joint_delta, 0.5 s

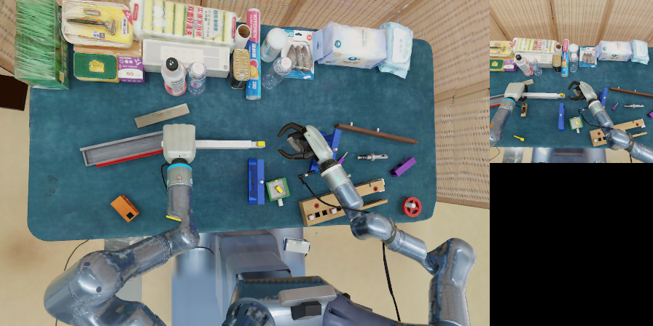R joints 34 -104 48 -103 -23 42 -45, 437 -10 182, 1 97 -26, 100 -1 0, 35, tips -19 95 119, -36 122 141, -40 78 98, -55 78 85, -68 79 71. L joints -58 -71 -6 -109 10 62 42, 438 238 114, 0 -26 -97, 100 0 0, 20, tips -7 99 113, 12 115 145, 17 79 86, 33 80 75, 51 81 70. Camera 352 246 948, 4 -20 -98, -1 -98 20

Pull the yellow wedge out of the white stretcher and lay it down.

R525391496645411438541499t500500499i500499500 L500501500500501501500480t500500500i500499500
